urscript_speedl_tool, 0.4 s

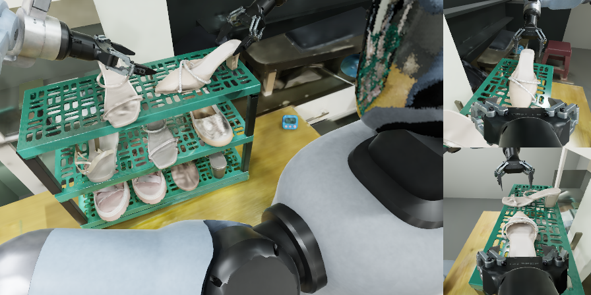R 10 365 681, -69 58 -43, -52 1 85, 87. L -179 340 560, 65 56 52, 63 0 -78, 102. Camera 887, 0 75 66, 100 0 0

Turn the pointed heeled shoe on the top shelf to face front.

speedl(in_tool([0.022, 0.000, -0.199, -0.22, 0.12, 0.13]), a=5) # right
rq_move(38) # right
speedl(in_tool([0.000, 0.000, 0.000, 0.00, 0.00, 0.00]), a=5) # left
rq_move(1) # left
